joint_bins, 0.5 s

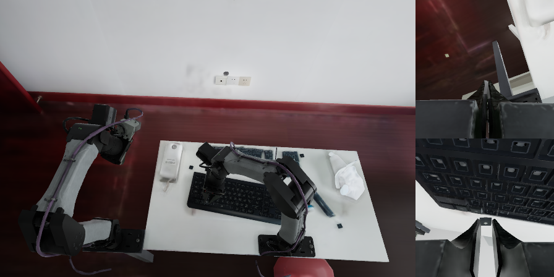R joints 48 108 67 -46 -16 57, 157 -23 37, -16 22 -96, -16 -97 -20, 15. L joints -4 74 70 -67 8 21, 240 286 180, 30 -15 -94, -44 -90 1, 0. Camera -135 -7 988, 51 -1 -86, 3 -100 2

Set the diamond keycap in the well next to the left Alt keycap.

128 133 127 129 129 128 27 128 128 128 128 128 128 0
